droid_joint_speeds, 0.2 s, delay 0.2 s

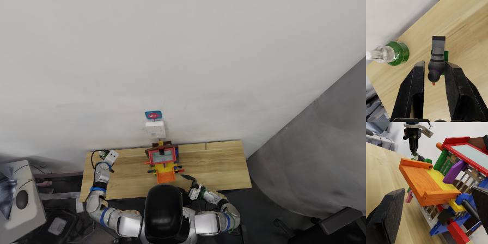R joints -15 -42 47 27 -6 -68 -2, 184 -46 152, 41 91 4, 79 -37 49, 64. L joints -32 65 -27 24 -19 31 -29, 313 344 94, 49 7 -87, -52 -78 -36, 17. Camera 30 -40 1205, 43 -2 -90, -1 -100 2

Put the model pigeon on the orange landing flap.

[0.00, 0.00, 0.00, 0.00, 0.00, 0.00, 0.00, 0.21, -0.23, 0.39, 0.02, -0.60, 0.04, -0.45, -0.52, 0.86]
